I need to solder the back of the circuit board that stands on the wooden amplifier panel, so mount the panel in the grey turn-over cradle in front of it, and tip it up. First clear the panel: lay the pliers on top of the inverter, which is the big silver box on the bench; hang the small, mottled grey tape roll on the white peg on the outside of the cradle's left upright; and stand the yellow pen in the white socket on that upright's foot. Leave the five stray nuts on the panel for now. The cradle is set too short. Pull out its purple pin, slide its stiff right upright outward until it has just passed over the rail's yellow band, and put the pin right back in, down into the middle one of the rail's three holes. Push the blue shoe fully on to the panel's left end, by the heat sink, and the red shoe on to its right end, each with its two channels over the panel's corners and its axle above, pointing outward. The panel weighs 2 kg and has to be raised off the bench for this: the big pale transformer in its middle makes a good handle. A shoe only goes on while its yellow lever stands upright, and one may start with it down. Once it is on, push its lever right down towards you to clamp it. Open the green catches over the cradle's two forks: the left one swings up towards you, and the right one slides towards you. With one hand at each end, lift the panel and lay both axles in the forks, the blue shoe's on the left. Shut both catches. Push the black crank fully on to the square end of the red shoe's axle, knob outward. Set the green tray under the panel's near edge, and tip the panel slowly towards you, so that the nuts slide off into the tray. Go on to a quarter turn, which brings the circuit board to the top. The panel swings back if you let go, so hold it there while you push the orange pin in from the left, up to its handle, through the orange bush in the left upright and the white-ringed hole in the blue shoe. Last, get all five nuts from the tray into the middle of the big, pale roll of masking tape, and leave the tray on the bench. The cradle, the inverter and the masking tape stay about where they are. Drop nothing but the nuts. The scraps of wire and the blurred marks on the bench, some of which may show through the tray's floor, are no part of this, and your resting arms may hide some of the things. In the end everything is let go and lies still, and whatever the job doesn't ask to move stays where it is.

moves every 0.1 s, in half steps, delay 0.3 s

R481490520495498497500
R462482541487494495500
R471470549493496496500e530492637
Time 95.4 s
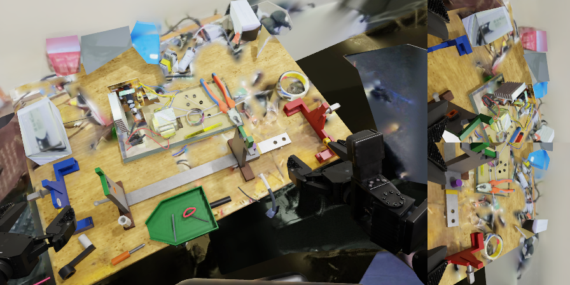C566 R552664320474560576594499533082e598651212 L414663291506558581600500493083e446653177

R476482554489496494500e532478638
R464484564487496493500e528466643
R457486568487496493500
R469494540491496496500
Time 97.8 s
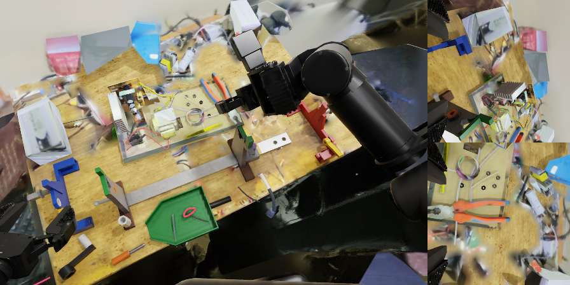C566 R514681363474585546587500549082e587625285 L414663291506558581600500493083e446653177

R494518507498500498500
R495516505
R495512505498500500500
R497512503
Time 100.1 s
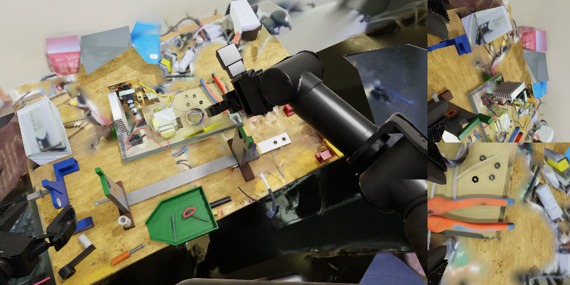C566 R507704373475587543586500550081e574623289 L414663291506558581600500493083e445652176

R500500502500500500460
R500500500500500500460
R502500500500500498460
R500500500500500498460
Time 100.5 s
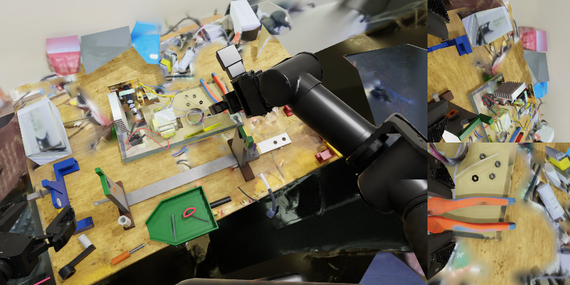C566 R507705373474587543587501550047e573623289 L414663291506558581600500493083e445652176

R500470500
R500440500
R494438509
R491436502504490501490
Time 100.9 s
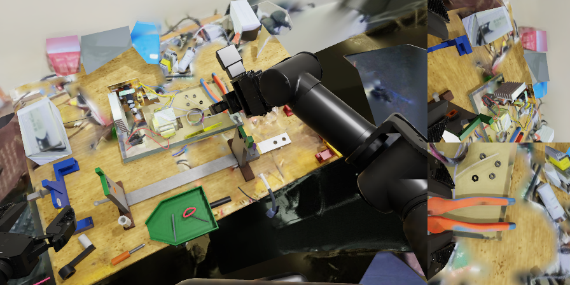C566 R508704372475587543587500550047e573623289 L414663291506558581600500493083e445652176

R495432487503480497490
R494426490503480497490
R487430485503472495490 Le488494491
R489434477504464493490 Le486494491
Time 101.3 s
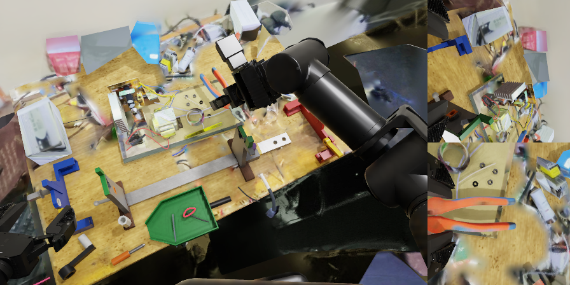C566 R508694371475588541584499554047e576620291 L414663291506558581600500493083e445652176

R487436477506462491490
R487440477506460491490
R483450474506460491490
R485454476506462491490
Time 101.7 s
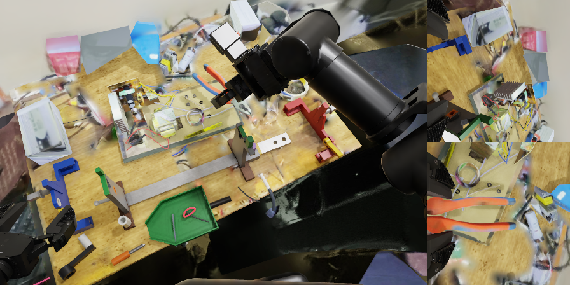C566 R507681366470588536571495570047e580612294 L414663291506558581600500493083e443651175

R481462473506460493490
R481464475508460493490
R481472473508460493490 Le488494491
R477474473507460495490 Le486492491
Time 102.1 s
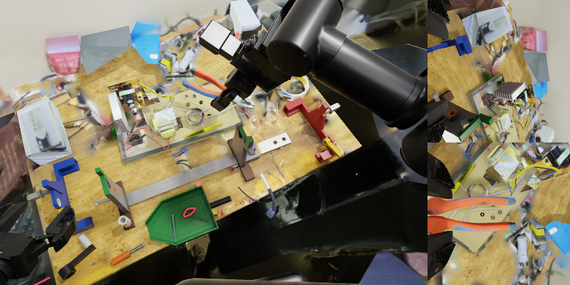C566 R504672361466590529548491587047e583603297 L414663291506558581600500493083e443651175

R479478475509460496490 L518496510501512504500
R478480477509460496490 L540492521503522507500
R480486477507466497490 L559490529505528507500
R483488482506470499490 L567488533505528507500
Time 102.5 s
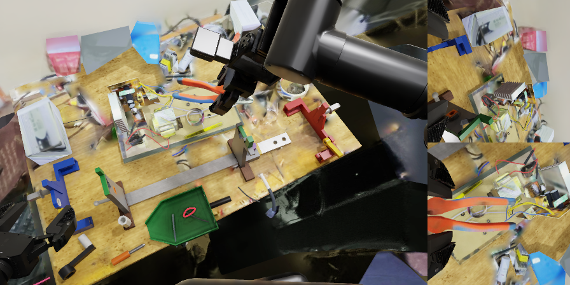C566 R500667355462590522521485597048e587594298 L415662291506558581600501491083e441650174

R487492485504474499490 L561488530505526507500
R486492487506476499490 L561484532507524506500
R485490486506476499490 L565484532507522506500
R485492484506476501490 L569484533507524506500
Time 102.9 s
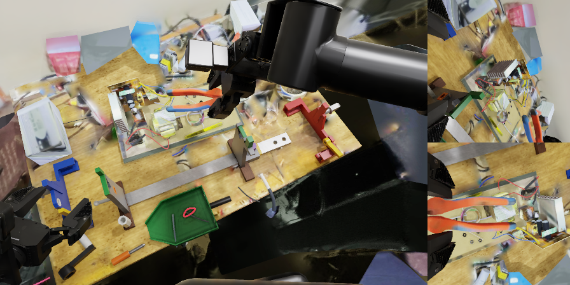C566 R497665351459590516497482598048e589590298 L426660297518556581596507474083e435649174

R488492491504484501490 L546488524505516505500
R491494492504484501490 L544490524505516505500
R486492491506478501490 L555488530507518506500
R486492487506476501490 L564484536509520506500
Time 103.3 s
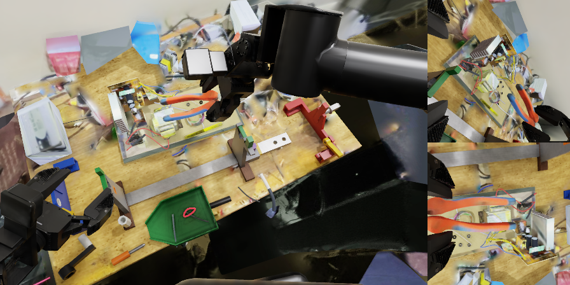C566 R494664348457589512482478596048e590588298 L438657303528553580591513460083e430648178

R491494492504482501490 L545490526505516503500
R493494494504484501490 L545492528505516503495
R489492494506480501490 L556492535507518506495
R488490491508476502490 L565490539509520506500
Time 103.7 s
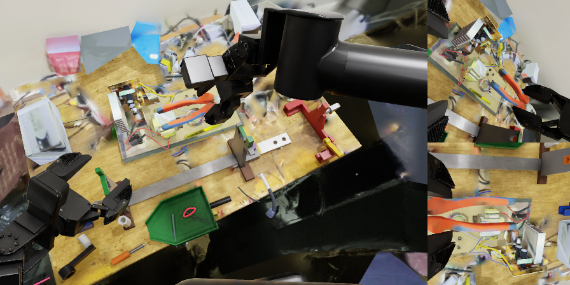C566 R492664345455589508468476592048e591587298 L448654308536551578585518450083e426648184

R493492494506484501490 L545492528507514504500
R495494495503484503490 L545496530507514504500
R491492494505480503490 L551498538509516506500
R491492494505482503490 L554498536509516506500
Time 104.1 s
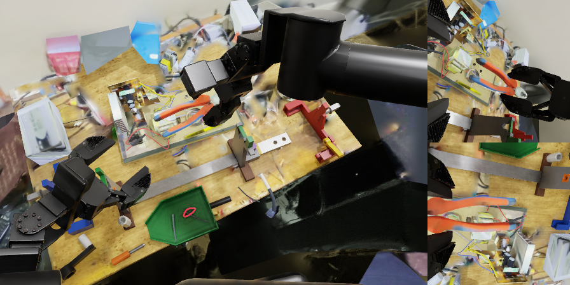C566 R491663343453588504455473585048e591586298 L459653315543549576577523441078e422648191

R493492494503484503490 L545498530507514504500
R496494499504492501490 L525500518504508501500
R498494502504494501490 L517502516504506501500
R496494499504492501490 L521502517503506503500
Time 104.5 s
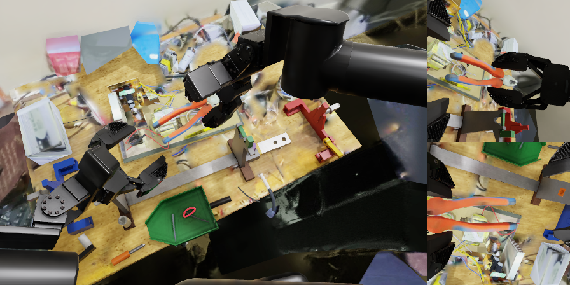C566 R489662341452587500445470578048e592586298 L469652321550546574570529435078e421648198

R496494499502492502490 L521502517503506503500
R496494501502494502490 L519500514504506501500
R496496501502496500490 L514502513
R496496499502496500490 L512502511502504500500
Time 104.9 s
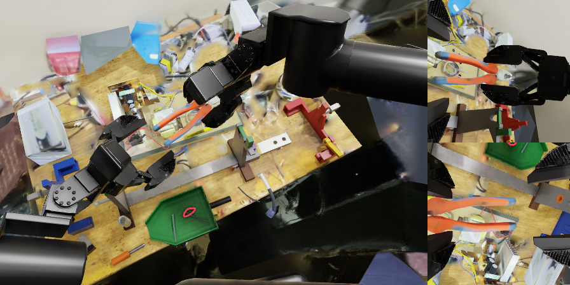C566 R489661341451587499441468574048e592586298 L473653324552545572567531432078e421648201

R496494499 L512500511
R496494499502496500490 L510500508502504502500
R496494499504494501490 L510500508
R496496501 L509500508502504500500
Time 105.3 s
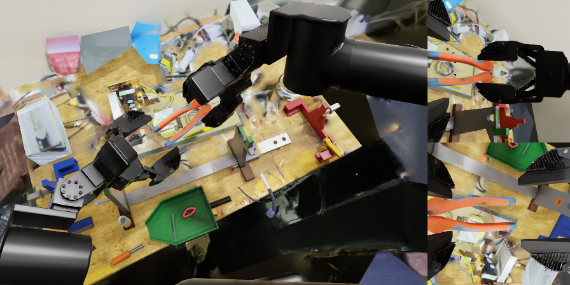C566 R489661341451587498439467572048e592586298 L476653327554544572565533431078e421648204

R496496501 L507500506
R498496502 L504500501
R498496502
R498496502
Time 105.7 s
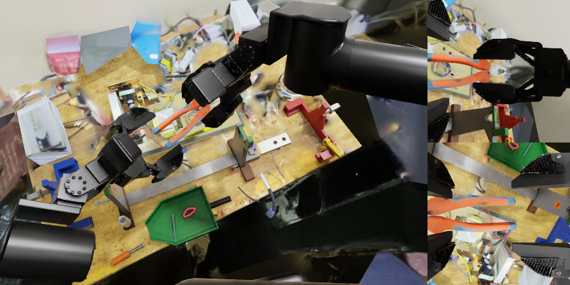C566 R488661340451587497437467570048e592586298 L477653328555543571563534430078e421648205

R498496502
R498496502
R498496502
R498496502
R498496502
R498498500
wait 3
L509510514502500498500
L520520529505500497500
L525530536503500497500
L526530538503500497500
L525526538505500495500
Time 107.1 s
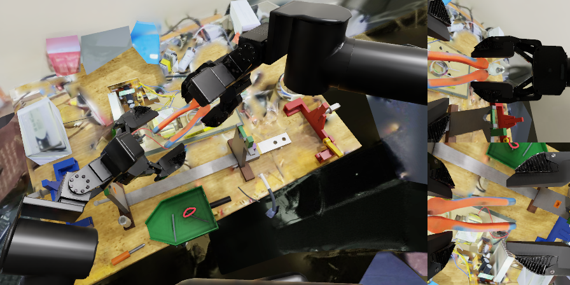C566 R488661340451587498437466570048e592586298 L479654330557542571563534430078e422649206

L525526536505502495500
L512518521502500498460
L500506508500500500460
L497498503500500500460
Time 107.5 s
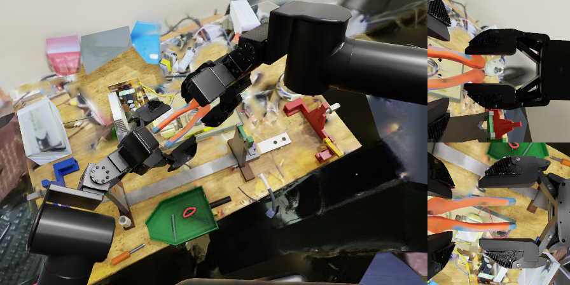C566 R488661340451587498437466570048e592586298 L485659337559537572563534431078e427651210

L500500502500500500460
L500500500500500500460
L500500500500500500460
R498498500500500500532
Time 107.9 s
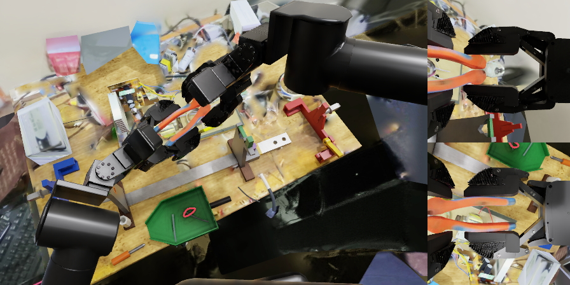C566 R488661341451587498437466570048e592586298 L486661339559537572563534431055e428651212

R498500500500500500532
R498500500500500500528
R502504498498500500515
R502504498498500500505
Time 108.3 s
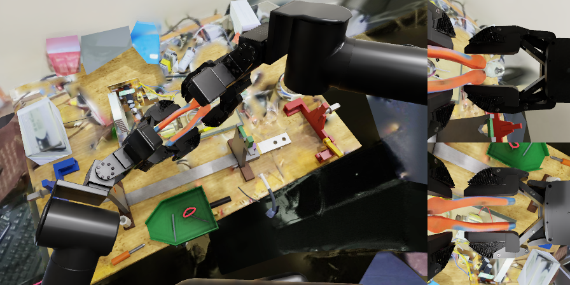C566 R488660341450587498437466570056e592586298 L486661339559537572563534431056e428651212

R502504498
R502506498
R504506499
R505506497
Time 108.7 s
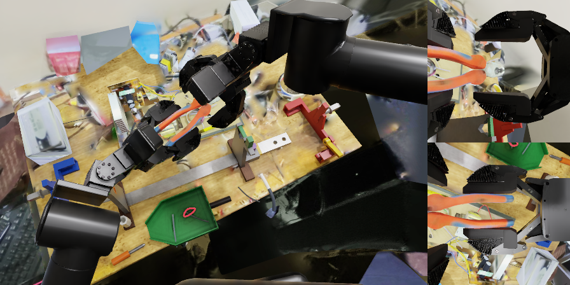C566 R488660341450586498437465570079e592586298 L486661339559537572563534431056e428651211

R519480498
R533454499
R524462503
R520468504496508499500
R528466504492516498500
R521482517490526500495 L473498494494490499490
R506512518485532501495 L446496486488480497490
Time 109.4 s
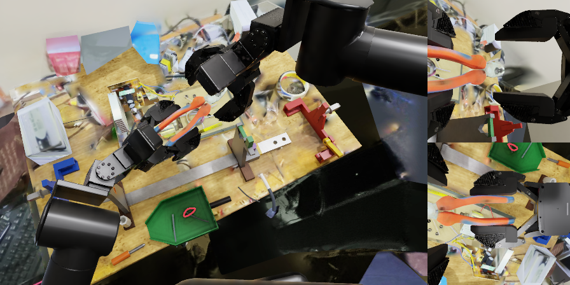C566 R492653341450586498438466571079e596583297 L486661339559537572563534431056e428651211

R503532515485530501493 L430494485486476497490
R502536517488526499495 L430496485487476495490
R503534515490522500500 L433494488491476496490
R503538515489522502500e491530502 L435496490491476496490
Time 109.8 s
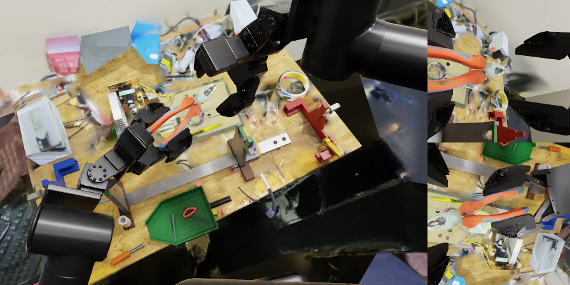C566 R494650344449586501453471584075e597582296 L478661337552541575570530435056e428651209

R504544517489522502500 L432496491491476496490
R503548515487522501500 L428496493491476496490
R503548515488522499495 L428496495491478496490
R502552517490524500495 L427498497491476496490
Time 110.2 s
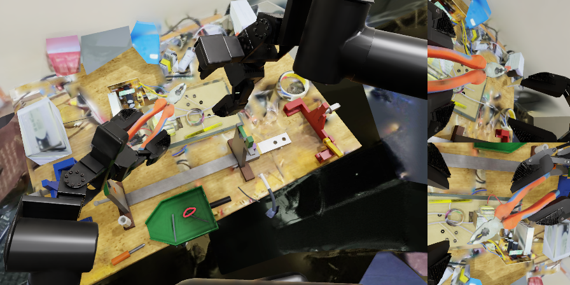C566 R494657348448585504469477592072e595586297 L464660335540545580581523446056e429652206

R503554515489524502500 L427496498493476494490
R505536507492514500500 L457494501497486497490
R505536507492512500500 L453498502497484497490
R501544513489518502500 L440500501495480497490
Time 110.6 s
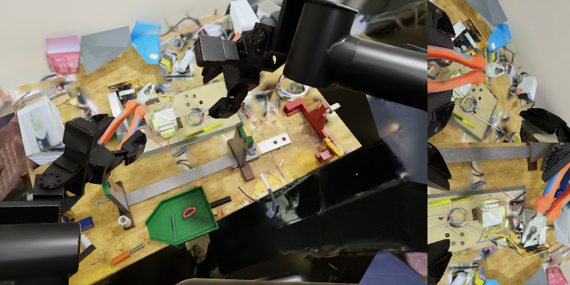C566 R494665352447585507485483597068e592591297 L449660334528550582590517459056e430652206

R506560511487522501500 L423502504495476497490
R505540507492514500500 L450500504497484497490
R505540505492514500500 L450504504497484497490
R502546511491520502500 L439508507497480495490
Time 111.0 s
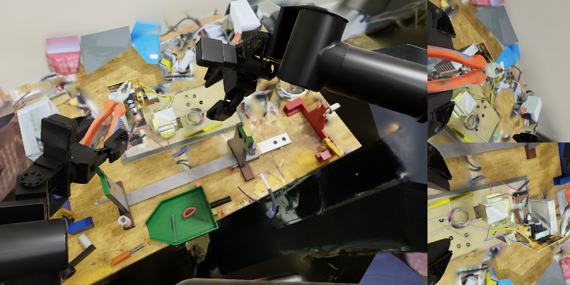C566 R494673354447584508496488599067e589596297 L438660334518553583595513471056e431653208

R504560509487522501500 L423510508495474495490
R505542503492514500500 L452506504497484497490
R505532503494512501500e491528494 L453506508498484498490
R503532505491512502500 L441514510499478496490
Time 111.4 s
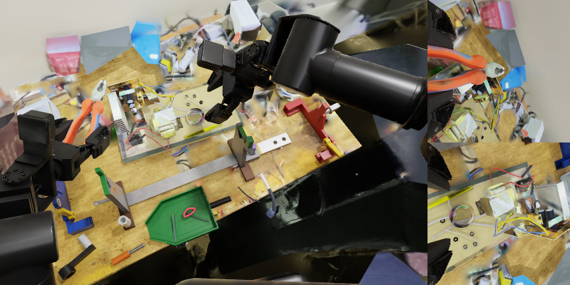C566 R494681357446584510509494599067e587601297 L426661335508555583598510484056e432653211

R502540502489514502500 L424518510497474495490
R504528501494510501500 L454512506497484497490e497496514
R505514497 L455512511498484498490
R503506497 L444520514499480496490
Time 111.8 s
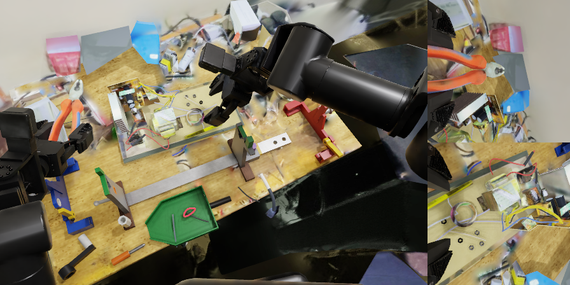C566 R494687358446583511518498598067e584606296 L414663336497556583600507498056e434653214

R503506497 L432526514499474496490
R503506497 L459514510501484496490
R503506497 L463520512501486496490
R503506497 L449530520501480496490e508498518
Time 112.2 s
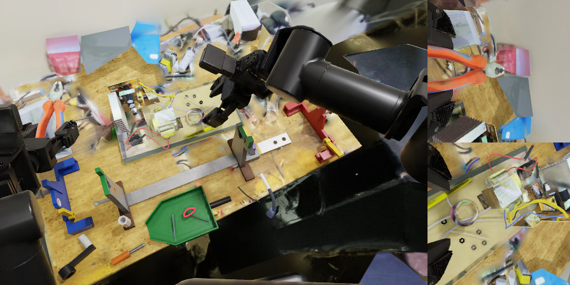C566 R494689359446583512521500598067e583607296 L403667338487557581599505512056e436653218

R503506497 L439538519501474496490e508496522
R503506497 L463522512500484498490
R503504497 L470528514501486496490
R501504496 L463534519503484497490
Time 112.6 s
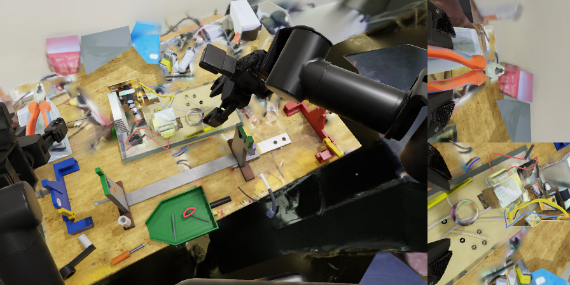C566 R494689359446583512521500598067e583607296 L392672341477557578596503527056e438652222

R501504496 L462540514501484496490e499496512
R501502496 L477524509500490498490e487496501
L488520508500496500490
L494524507502498500490
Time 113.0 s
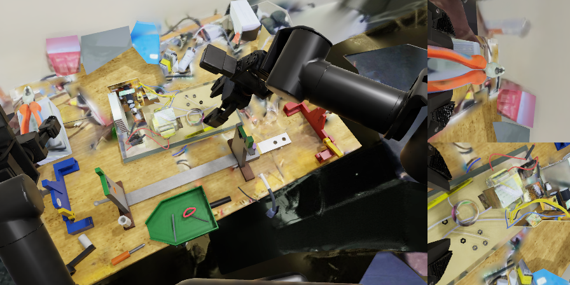C566 R494689359446583512521500598067e583607296 L384678344469557576592500538056e440652226

L497528503
L500520500e482498488
L500516500e474498486
L500514500
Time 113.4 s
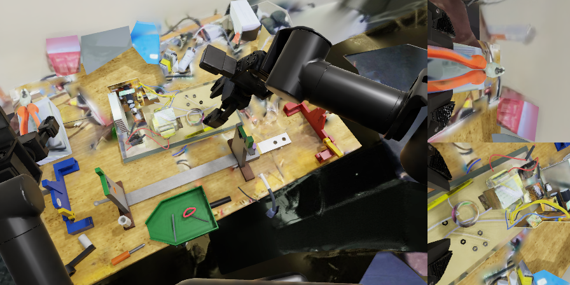C566 R494689358446583511521500598067e583607296 L381683345466557575591500542056e439652226

L502518500
L502516500
L502514500e482498490
L504514501e478496487
